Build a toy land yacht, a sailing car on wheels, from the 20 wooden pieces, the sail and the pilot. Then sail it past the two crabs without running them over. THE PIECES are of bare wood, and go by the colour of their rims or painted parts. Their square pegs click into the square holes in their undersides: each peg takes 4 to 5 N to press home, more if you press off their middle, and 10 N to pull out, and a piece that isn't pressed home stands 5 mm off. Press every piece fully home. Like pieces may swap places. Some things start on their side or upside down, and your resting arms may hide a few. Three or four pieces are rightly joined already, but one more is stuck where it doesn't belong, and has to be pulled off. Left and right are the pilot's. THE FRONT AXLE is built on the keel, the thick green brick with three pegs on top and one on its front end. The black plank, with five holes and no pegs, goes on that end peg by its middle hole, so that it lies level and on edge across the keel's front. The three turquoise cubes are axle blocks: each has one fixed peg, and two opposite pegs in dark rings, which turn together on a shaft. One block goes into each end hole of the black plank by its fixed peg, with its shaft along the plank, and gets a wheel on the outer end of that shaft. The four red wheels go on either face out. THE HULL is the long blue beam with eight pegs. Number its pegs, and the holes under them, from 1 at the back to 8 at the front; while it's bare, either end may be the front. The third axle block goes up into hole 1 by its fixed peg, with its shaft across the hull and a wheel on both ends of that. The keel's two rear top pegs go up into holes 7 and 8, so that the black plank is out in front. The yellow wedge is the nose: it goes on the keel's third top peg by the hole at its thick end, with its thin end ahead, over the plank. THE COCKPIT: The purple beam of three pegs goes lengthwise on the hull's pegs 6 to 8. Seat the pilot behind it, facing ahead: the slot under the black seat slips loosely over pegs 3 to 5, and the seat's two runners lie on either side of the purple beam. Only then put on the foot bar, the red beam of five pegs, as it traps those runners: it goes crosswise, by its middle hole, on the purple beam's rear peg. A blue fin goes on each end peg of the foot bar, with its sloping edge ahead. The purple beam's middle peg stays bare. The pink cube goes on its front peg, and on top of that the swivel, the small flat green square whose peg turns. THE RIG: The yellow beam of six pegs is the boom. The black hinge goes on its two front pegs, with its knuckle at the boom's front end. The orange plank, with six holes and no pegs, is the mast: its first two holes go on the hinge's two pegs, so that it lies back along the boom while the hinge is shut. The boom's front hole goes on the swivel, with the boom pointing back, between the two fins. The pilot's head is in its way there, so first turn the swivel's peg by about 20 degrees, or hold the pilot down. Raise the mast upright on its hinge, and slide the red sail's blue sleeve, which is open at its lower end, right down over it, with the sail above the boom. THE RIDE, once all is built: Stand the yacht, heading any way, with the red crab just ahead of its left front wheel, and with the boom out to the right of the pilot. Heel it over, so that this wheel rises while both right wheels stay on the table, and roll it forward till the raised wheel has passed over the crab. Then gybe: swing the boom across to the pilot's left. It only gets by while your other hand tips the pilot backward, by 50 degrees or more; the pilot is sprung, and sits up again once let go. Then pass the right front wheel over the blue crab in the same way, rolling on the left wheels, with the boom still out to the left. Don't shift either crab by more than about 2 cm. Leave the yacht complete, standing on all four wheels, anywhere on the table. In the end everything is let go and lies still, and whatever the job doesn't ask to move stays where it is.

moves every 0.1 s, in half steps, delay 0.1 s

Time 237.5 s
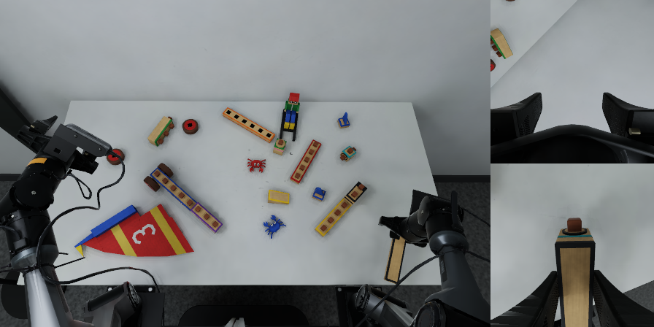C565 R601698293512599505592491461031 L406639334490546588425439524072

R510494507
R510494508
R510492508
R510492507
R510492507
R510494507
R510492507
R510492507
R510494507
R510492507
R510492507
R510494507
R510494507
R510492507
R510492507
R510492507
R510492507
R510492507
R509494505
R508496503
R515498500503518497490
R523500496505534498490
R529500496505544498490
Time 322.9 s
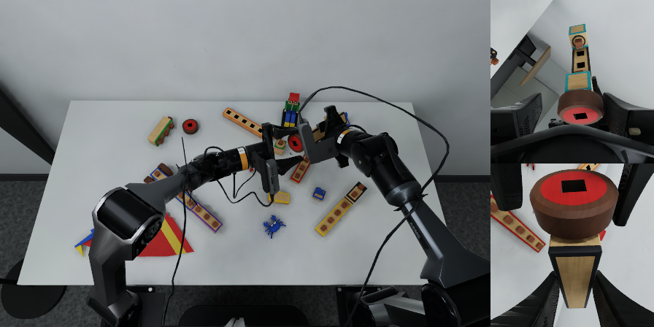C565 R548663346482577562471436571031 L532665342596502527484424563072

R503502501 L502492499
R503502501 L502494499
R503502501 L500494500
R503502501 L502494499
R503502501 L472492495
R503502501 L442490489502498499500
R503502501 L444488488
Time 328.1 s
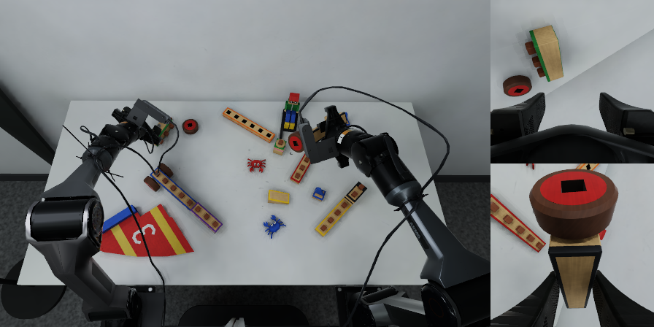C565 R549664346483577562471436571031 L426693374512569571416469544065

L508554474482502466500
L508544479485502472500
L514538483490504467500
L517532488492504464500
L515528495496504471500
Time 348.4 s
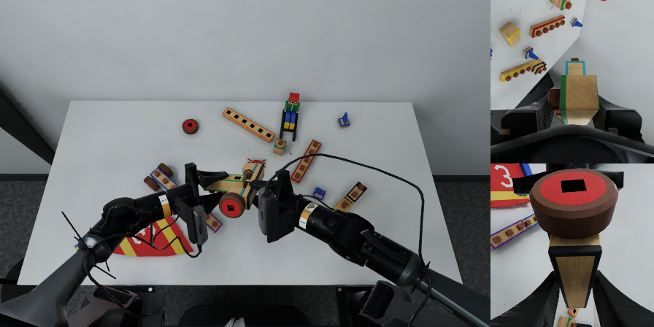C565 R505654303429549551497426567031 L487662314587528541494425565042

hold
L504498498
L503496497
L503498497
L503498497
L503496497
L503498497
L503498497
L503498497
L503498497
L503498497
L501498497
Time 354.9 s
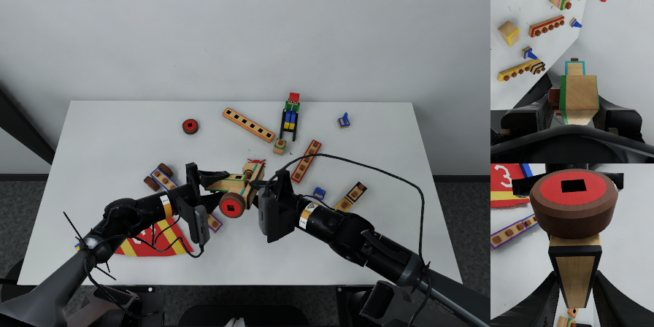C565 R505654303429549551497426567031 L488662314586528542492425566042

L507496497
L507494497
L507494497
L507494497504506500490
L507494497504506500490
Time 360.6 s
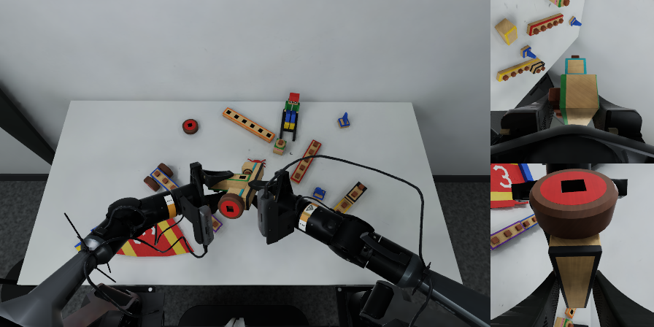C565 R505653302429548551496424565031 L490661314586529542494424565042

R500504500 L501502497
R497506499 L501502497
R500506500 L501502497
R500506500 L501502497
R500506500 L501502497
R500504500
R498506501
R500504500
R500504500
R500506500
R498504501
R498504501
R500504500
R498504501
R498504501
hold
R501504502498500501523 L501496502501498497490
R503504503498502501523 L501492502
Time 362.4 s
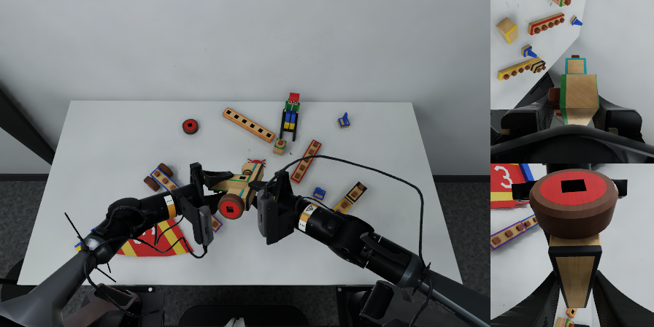C565 R505654302429548551496425566034 L490661313587529541494425565042

R503504503498500501515 L498492505
R503504501 L493494514503494501490
R502506499 L490496518503492501490
R501506497 L490496518503492503490
R502506499 L490496518503492503490
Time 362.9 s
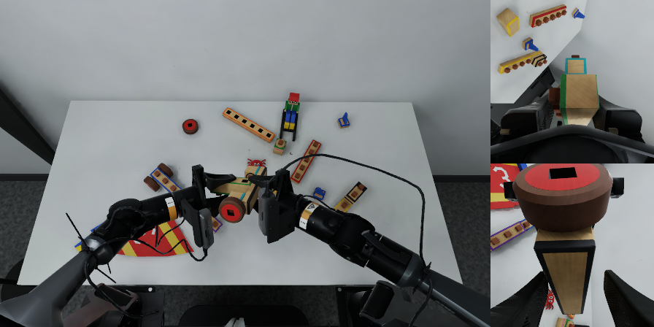C565 R505653303429548551497425566052 L491660312588527538494425566042

R502506499 L490496518503492503490
R502506499 L490498518503492503490
R502506499 L490498518503492503490
R502506499 L490498518503492503490
R502506499 L490496518503492503490
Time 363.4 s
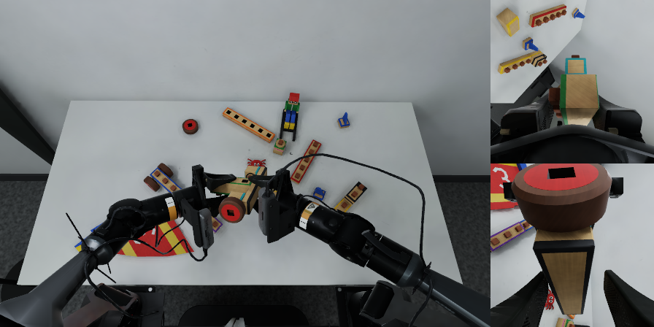C565 R505653303429548551497425566052 L491660312588527538494425566042

R502506499 L490496518503492503490
R502506499 L490498518503492503490
R501506497 L490498518503492503490
R501506497 L490498518503492503490
R502504499 L490498518503492503490
R501504497 L490498518503492503490
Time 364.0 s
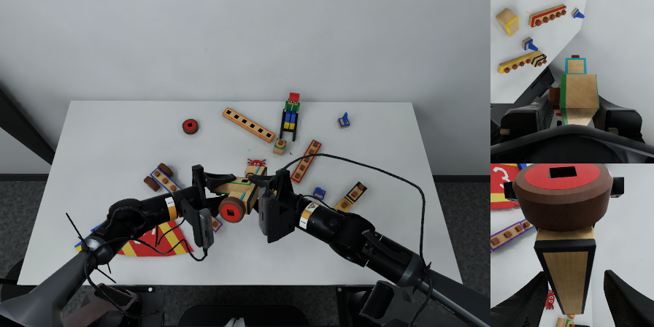C565 R505653303429548551497425566052 L491660312588527539494425566042

R501504497 L491498515503494501490
R502504499 L492498512503494501490
R501504497 L492498512501494502490
R501504497 L492498512501494502490
R502504499 L492498512501494502490
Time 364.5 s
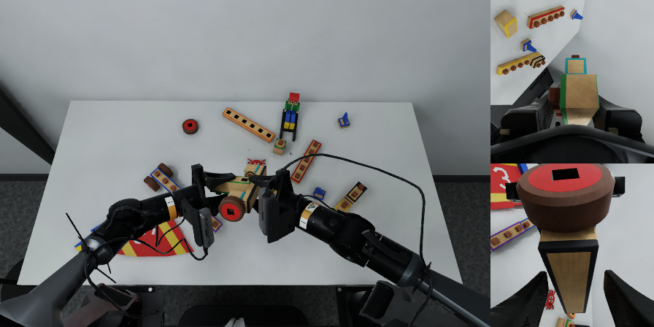C565 R505653303429548551497425566052 L491660312588527540493425566042

R499504498 L492500512501494502490
R501504497 L492500512501494502490
R502504499 L492500512502494504490
R501504497 L492498512502494504490
R501504497 L492498512501494502490
R502504499 L493498510
R499504498 L493498510
R501504497 L493498510
R518498487496502495500 L480488529504486500490
R534492478492504493500 L464478547505478498490
R532516492484508485500 L450466564506468495490
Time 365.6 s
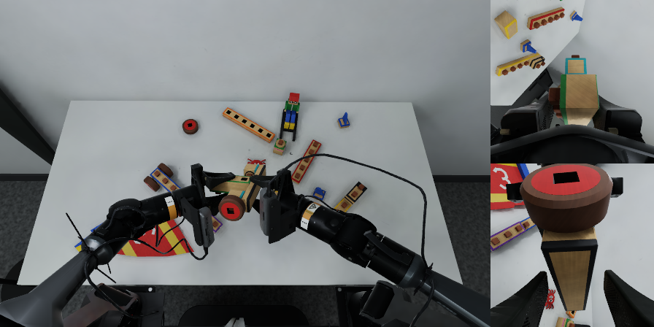C565 R506653302429548551497426567052 L490660313587527541492425566042

R519540513477510478500 L439456574508462494490
R508544523477510480500 L446456564508466494490
R506556528474512477500 L441454562508466494490
R505566531470512474500 L435452560507464492490
R505560526474512477500 L439456554507466492490
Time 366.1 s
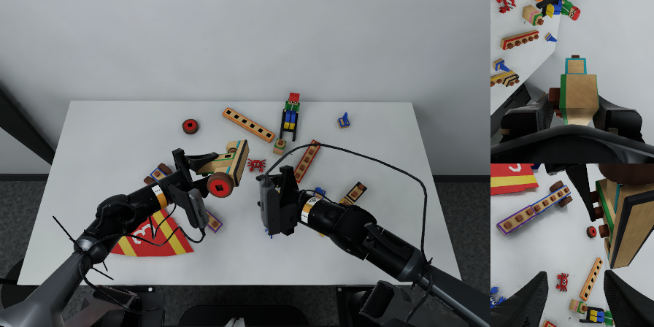C565 R509658305439562549494435575052 L481654324578522558477424560042

R509568529469514475500 L435454554507466492490
R512576532466518474500 L428452555507464492490
R513558523473514479500 L444462541506472495490
R515562519472514478500 L446464536506474495490
R519568522469516475500 L444464532506474495490
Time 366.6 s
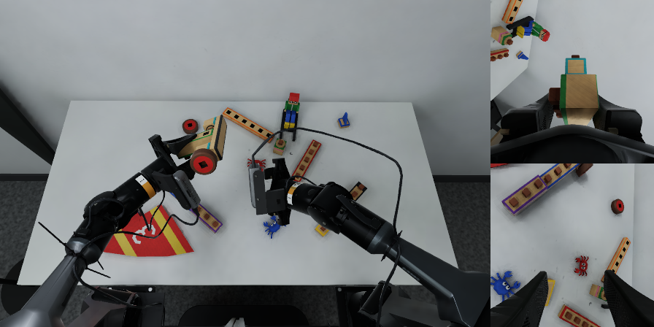C565 R510668311453578541492450586052 L471648332567516572462424552042

R523582527463520471500 L454468525505480498490
R529588524460522470500 L469476519504486500490
R533586520460522470500 L481482511504492500490
R536584516458522471500 L485486507503492501490
R539582513458524471500 L485488507503494501490
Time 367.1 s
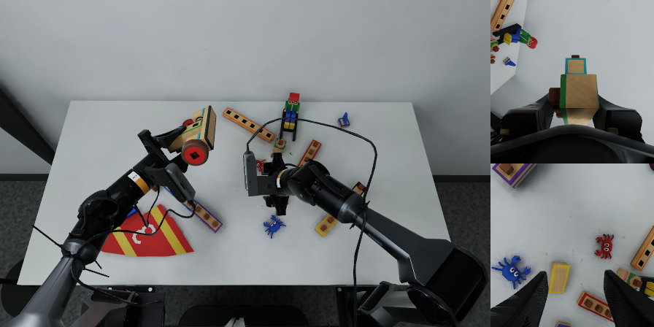C565 R514682318473592527497471596052 L466646334562514577456424548042

R539580509458524471500 L487488506503494501490
R529556502470516478500 L488488508503494501490
R528550498474514481500 L490488507503494501490
R527548496476512482500 L488488508503494501490
R527548496476512482500 L488488508503494501490
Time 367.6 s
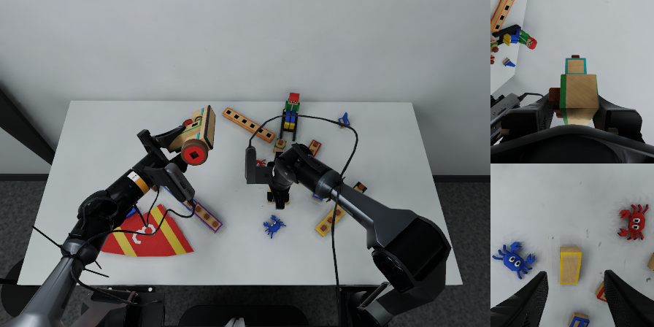C565 R519694321489599510506490599052 L466646334561514578456424548042

R521546493481510487500 L487488506503494501490
R516538491485506491500 L487488506503494501490
R512532492490504493500 L488488508503494501490
R509530491490504493500 L488488508503494501490
R508530490490504493500 L487488506503494501490
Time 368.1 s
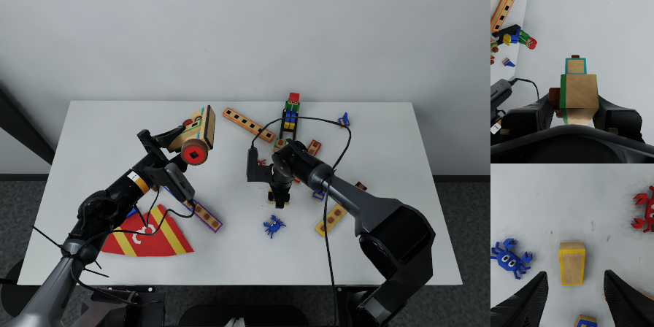C565 R521700322494600503510498600052 L466646334561514578456424548042

R509530491492504493500 L487488506503494501490
R509530491493504494500 L488488508503494501490
R509528491493502494500 L490488507503494501490
R509524491494502496500 L487488506503494501490
R509518491496502495500 L487488506503494501490
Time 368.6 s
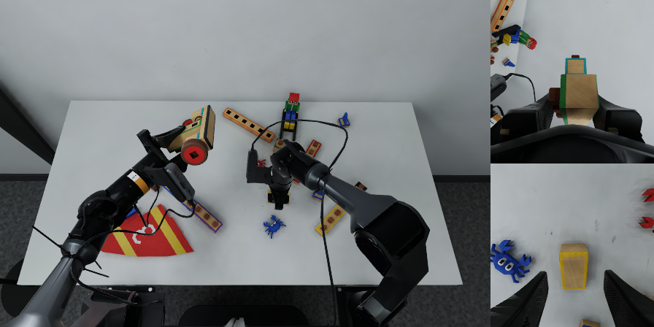C565 R521703322496600501511499599052 L466646334561514578456424548042

R507514492496500495500 L488488508503494501490
R507512492496500495500 L487488506503494501490
R507512490496500495500 L487488506503494501490
R507512490496500495500 L487488506503494501490
R507512490494502496500 L489488505503496501490
R505512491494502496500 L489488505503496501490
R506512493496500495500 L492490506
R507512492496500495500 L494492505
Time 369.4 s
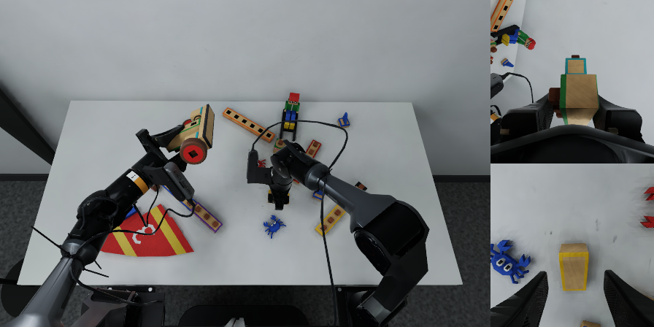C565 R521704322496600501511500599052 L465645334561513578455424548042

R507512492496500495500 L493492503
R505512491496500495500 L493492503
R505512491496500495500 L493492503
R505512491496502495500 L495492502
R505512491494502496500 L495492502
R505512491494500496500 L495492502
R505512491496500495500 L495492502
R507510492496500495500 L495492502
R506510493496500495500 L495494502
R506510493496500495500 L495498504
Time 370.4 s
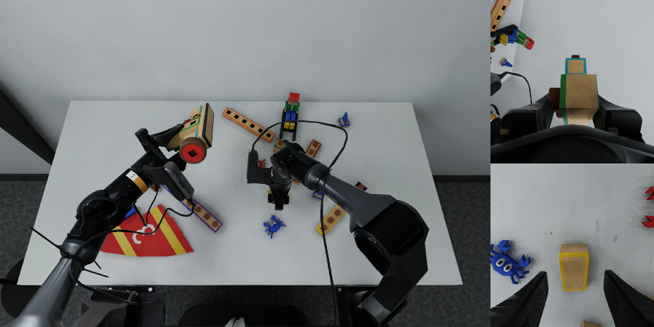C565 R521704322496600501511500599052 L465644335561513578455424547042

R506510493496500495500 L495500504
R505510491496500495500 L496500502
R505510491496500495500
R505510491496500495500
R505510491
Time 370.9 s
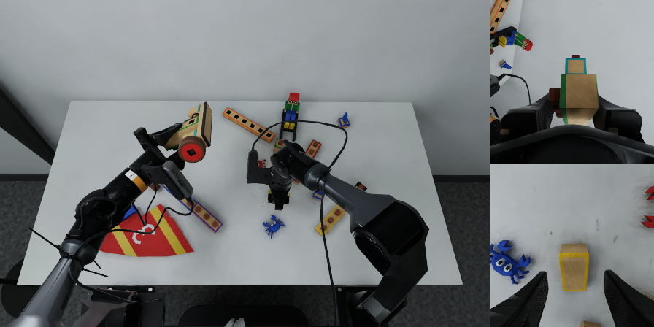C565 R521704322496600501511500599052 L464644335560513579455423546042

R505510491496500495500
R506510493
R506506493
R505504496
R505502496
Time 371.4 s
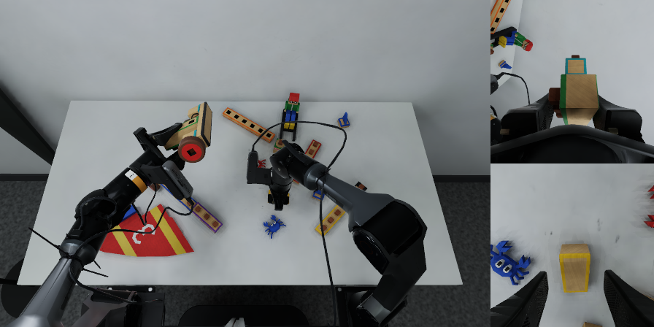C565 R522705322496600500512500599052 L464644335560513579455423546042

R505502498
R507516497497500497500
R509528496
R508526494495500498500
R505526496
R503524501
R503524501
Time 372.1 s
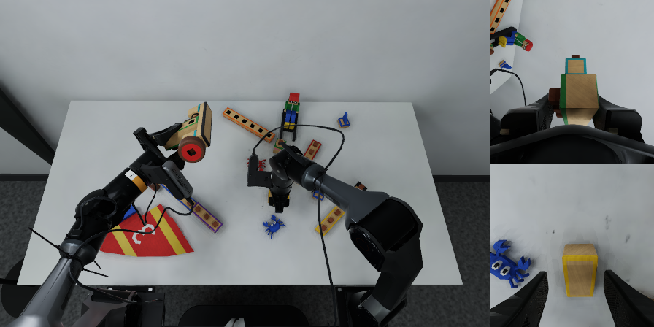C565 R522709321498600497512503599052 L464644335560513579455423546042

R503522501
R503522501
R501520502
R501518502
R501514502
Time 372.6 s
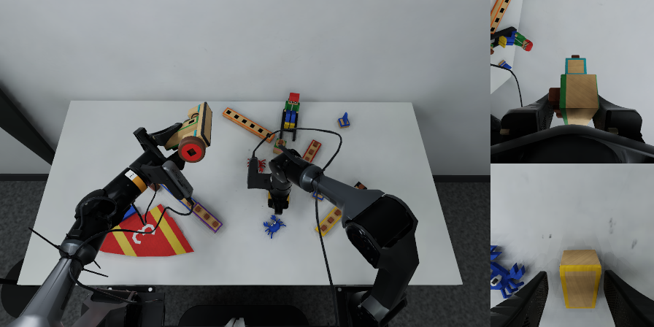C565 R522713321498600497512503599052 L464644335560513579455423546042

R503510501
R502506499
R502504499
R503504501
R503504501
R502504499
R502504499500498500464
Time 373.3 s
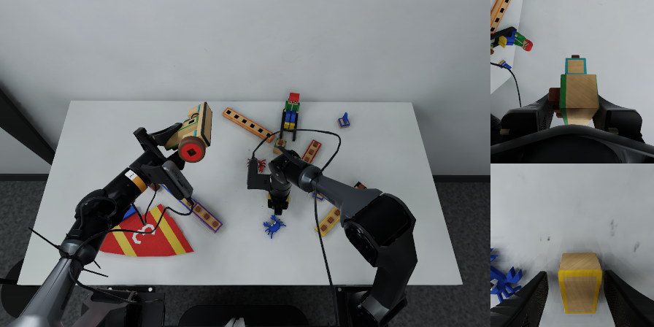C565 R522714321498600497512503599052 L464644335560513579455423546042

R503504501500500500464
R503504501500500500479
R502502499500500500487
R502504499500500500487
R502504499500500500487
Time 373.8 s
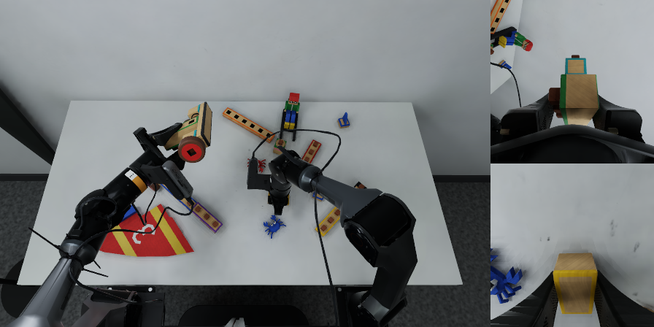C565 R522714321498600497512503599031 L464644335560513579455423546042

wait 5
R499474503503498501490 L489504514497488497490
R497444503506498504490 L476506529493478494490
R493436508519492507490 L458508543489466490490
R487434515532486512490 L448508550484460485490
R485444516537482514490 L446516546479460483490
R479452516541478517490 L448520541474460481490
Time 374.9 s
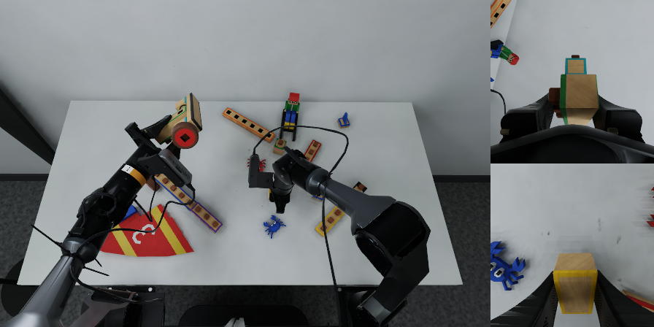C565 R522707322494600507509494599031 L458644341545514588443429540042

R476452515543476518490 L456526529471464480490
R473448512544476519490 L462532522469466481490
R470444507542476520490 L475540512465472481490
R469442503540476521490 L484544503462476480490
R466440498540474521490 L498550495460480479490
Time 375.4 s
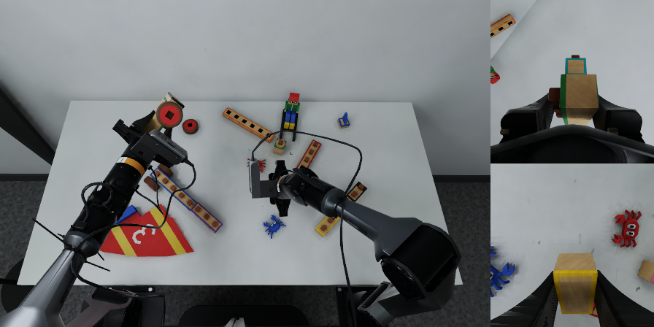C565 R519701322479593531498468595031 L449648345525527593424446536042

R466438493541474523490 L506554489459484477490
R466438487539472524490 L520558480456490476490
R466436483538472525490 L528560474454494477490
R464434475538472525490 L540560467455500479490
R464432470538472525490 L549560462455504479490
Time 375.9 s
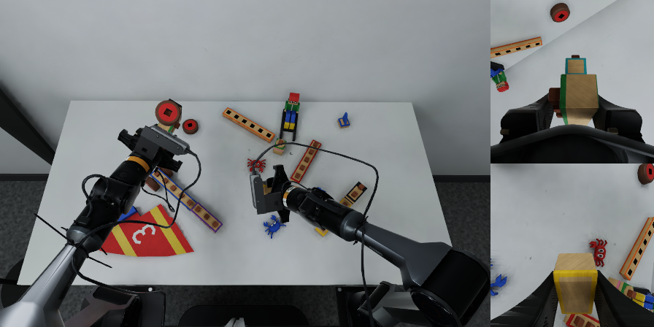C565 R515692318460579546488446583031 L451657341521549585413470539043

R465432461537472527490 L555560457455508479490
R467432456533472529490 L560558453454510481490
R469434451531472530490 L564558449454512481490
R470436450530472528490 L565556446454514481490
R470446459526476523490 L566552443456516481490
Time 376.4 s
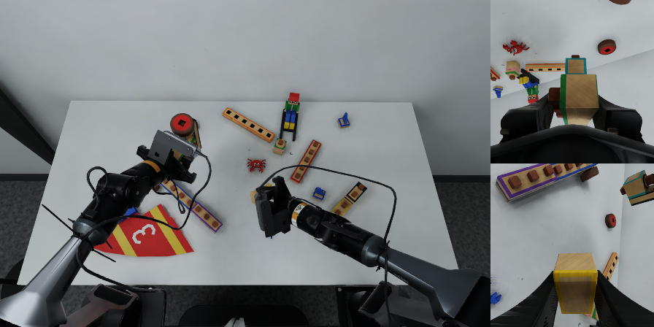C565 R511684310439560551484427567031 L461668333533568565412498547043

R470456468523480520490 L567550441457518482490
R476466482516488515490 L548534456471514489490
R485472491511494510490 L549534453471516489490
R490476498506498508490 L553536447467516486490
R493480499505498506490 L544530458473514488490
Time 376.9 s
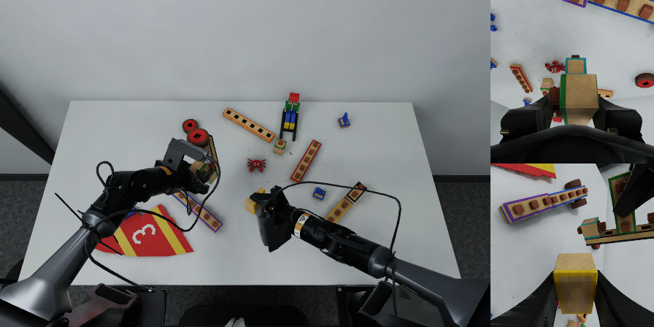C565 R507680305429550550484420557030 L471675324545577545416520550043

R496482500504498505490 L547530450470516487490
R496482500502498505490 L551530444466518487490
R496482500 L544526451474516490490
R495482498502500505490 L544522451474516490490
R496480502504500505490 L541518455476514491490
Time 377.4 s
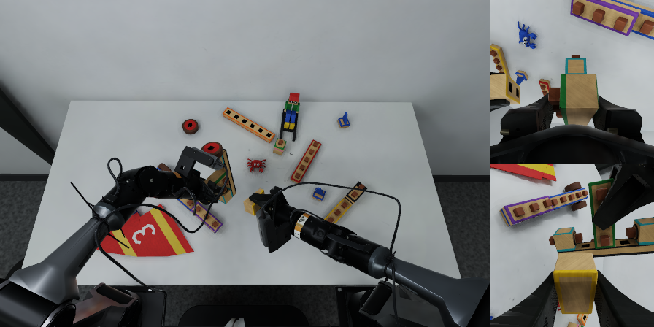C565 R507680304428549549484420557030 L479680317555579527422537550043

R496480502504500505490 L540518453474514490490
R496482502504500505490 L529514463481512493490
R496482500504500505490 L525506469488510497490
R496482502 L524502471492510497490
R496482502 L524500471493508499490
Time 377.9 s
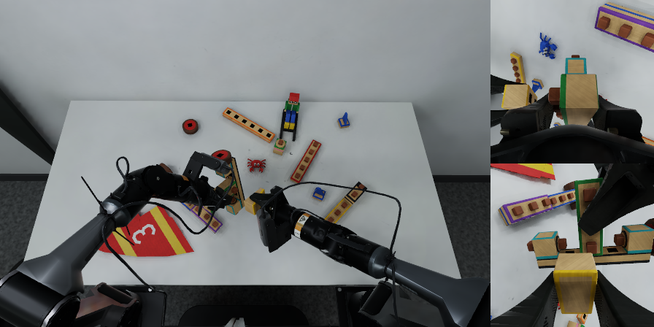C565 R507680305428549550484419557030 L484681312560579516426546549043

R496482500 L522500472493506499490
R496482500 L521498473493506499490
R496482500 L518498476496506500490
R494482501502500505490 L516498477496508500490
R496482500 L514498478497508499490
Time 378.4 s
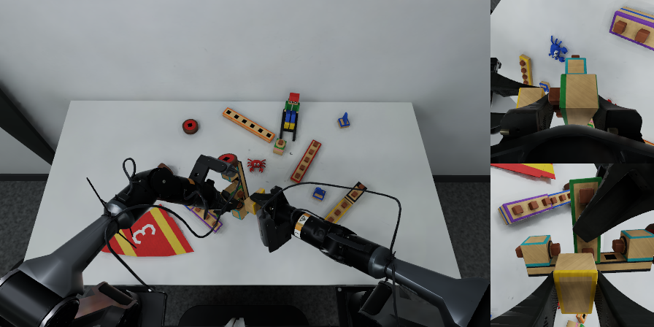C565 R507680305428549550484419557030 L488680309561578513427549548043

R496484500 L510500482498506501490
R496484500 L506500484498506501490
R496484500 L503500488498506501490
R496486500 L502500490500506500490
R496486502 L502500490501506502490
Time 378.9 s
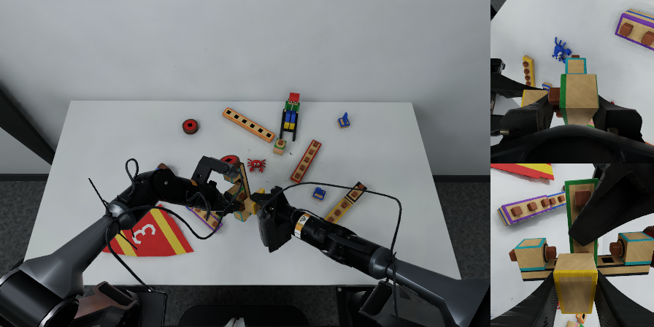C565 R507679304428549550485419557031 L489680308561578512427550547043

R496486502 L501502488501506502490
R496486502 L501502488498506501490
R496486502 L502500490500506500490
R496486502 L502500490500506500490
R496486502 L501502488498506501490
R496486500 L501502488498506501490
R496486500 L502500490500506500490
R496488502 L501500488500506500490
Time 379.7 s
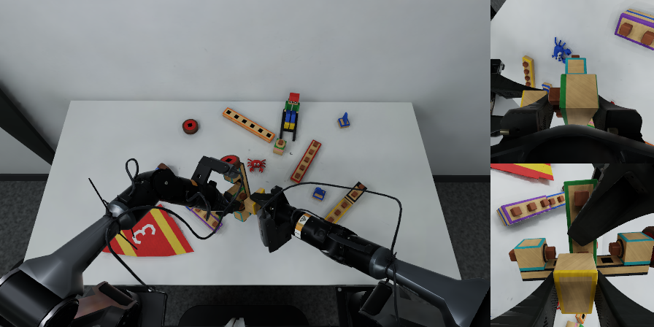C565 R507679304428548550485419557031 L489680308561578512427549548043

R496488502 L502500490500506500490
R496490502 L502502490498506501490
R496490502 L502502490500506500490
R496490502 L501500488500506500490
R496490502 L501502488498506501490
R496490502 L501502488498506501490
R496490502 L501502488498506501490
R496490502 L501502488498506501490
R496490502 L501502488498506501490
R496490502 L502502490
R496492502 L501500493
R498494501 L502500495
L503500497
hold
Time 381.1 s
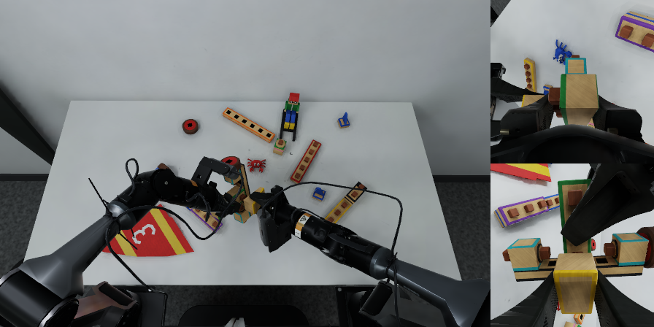C565 R507678305428547550486419556031 L489680307561578511428550548043

hold
hold
L501502497500506500490
L500502500500508500490
L500504500500512500490
L500506500500512500490
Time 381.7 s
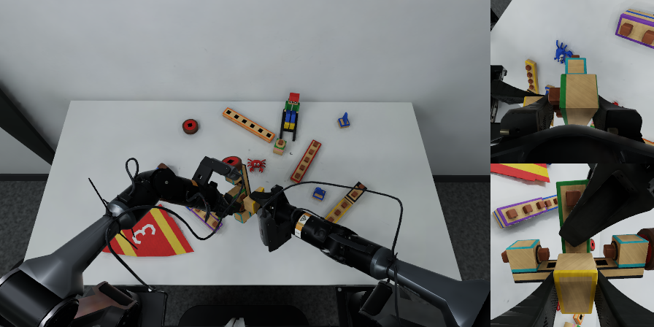C565 R507678305427547550487418556031 L489680307561578510430549552043

L502504499498506501490
L505500498
L507498497
L506500495
L505502496
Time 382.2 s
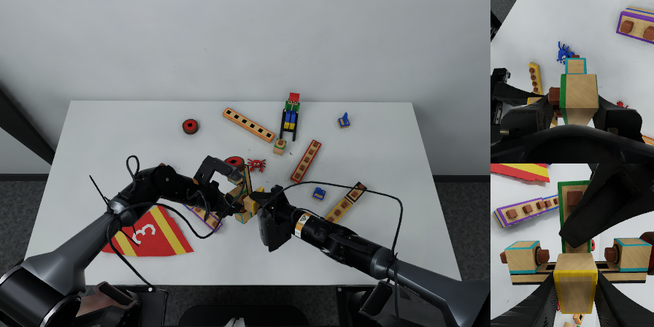C565 R507678305427547550486418556031 L490679307562578508432549555043

L503502497
hold
hold
hold
hold
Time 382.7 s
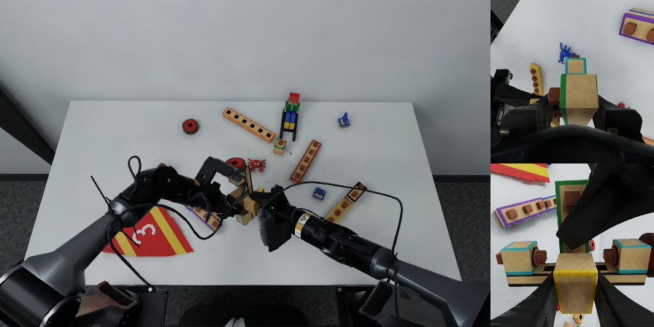C565 R507678305427547550486418556031 L491679306562578507432549554043

hold
hold
L498502501
L498500501
hold
hold
hold
hold
hold
hold
hold
hold
hold
L498500501
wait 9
L500498500499500498490
L502498499
L504498498
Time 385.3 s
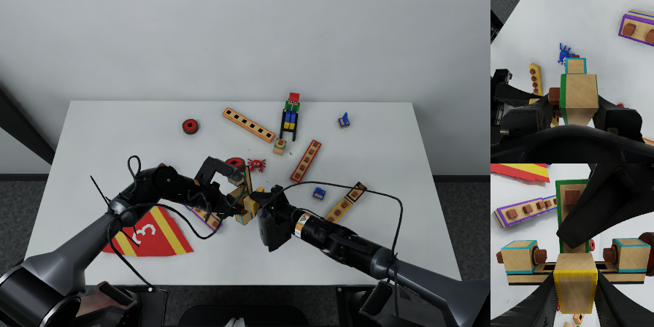C565 R507678305427547550486418556031 L490679306561579507431549554043

L505496498
L505496498
L505494498
L506494495
L506494495
L508494494
L508494494
L506496495
L505496496
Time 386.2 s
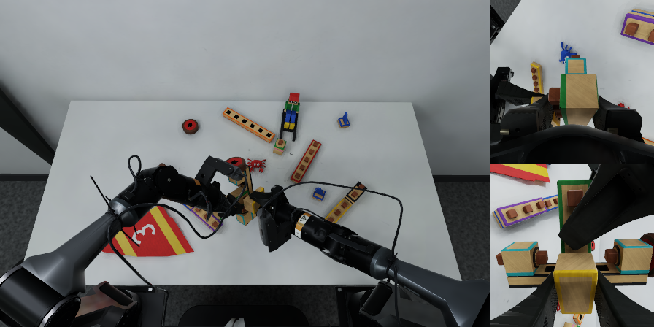C565 R507678305427547550486418556031 L491679306562578507431550553043

L505496496
L505496496
L505496496
L505496496
L505496496
L503496497
L503496497
L503496497
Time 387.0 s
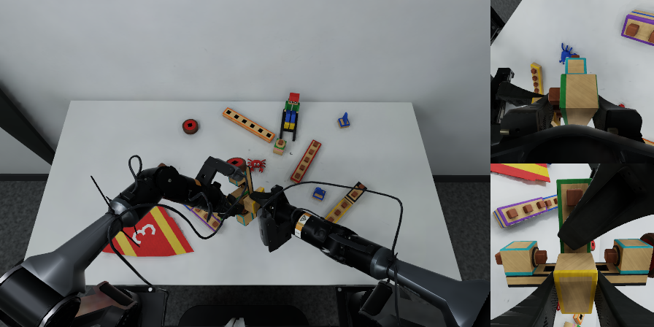C565 R507678305428547550486419556031 L491679306561579507431550553043

hold
hold
R498502501 L509490491498502496490
R498506501499500498490 L520482482499504494490
R498508501 L527476477498506492490
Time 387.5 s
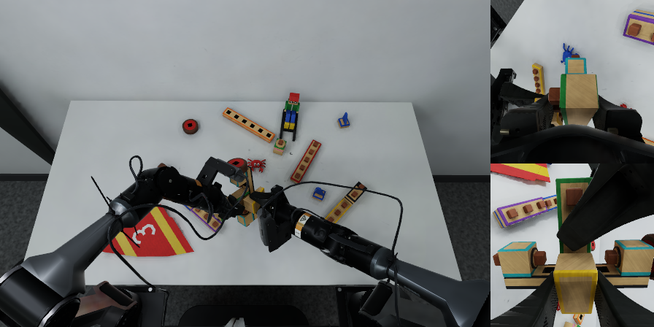C565 R507678305428547550486419556031 L492678305562578506432550553043

R498510501498500496490 L532468474498508490490
R498512501 L537464470500512487490
R496516502 L539458465501518484490
R496516502 L537460466498516481490
R496516502 L536462464495516480490
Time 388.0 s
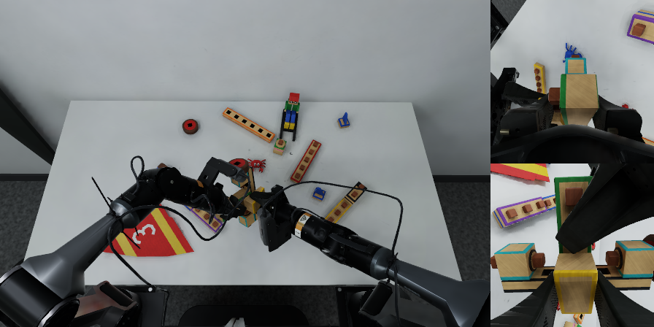C565 R507678305428547551487419557031 L492678305562578506431550553043

R497516499 L536460464494512483490
R497516499498500495490 L538460463496508486490
R497518499496500495490 L539462465499508489490
R497518499496500495490 L536462468503510492490
R496514500 L534460469501514488490
